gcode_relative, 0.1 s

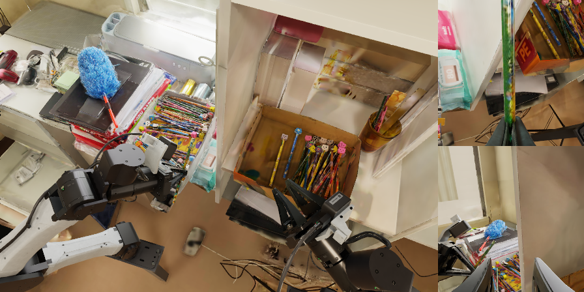R 130 -74 470, 60 78 17, 80 -60 -7, 31. L 169 160 331, 63 -56 -54, -42 -83 36, 6. Camera -97 -2 962, 50 13 -86, 28 -96 2

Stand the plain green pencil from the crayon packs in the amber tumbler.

T1 G91 G1 X-0.1 Y0.0 Z0.6 A0.0 B0.0 C0.0 S32.3
T2 G91 G1 X-3.3 Y-22.1 Z8.8 A-0.9 B-4.7 C-5.0 S0.0
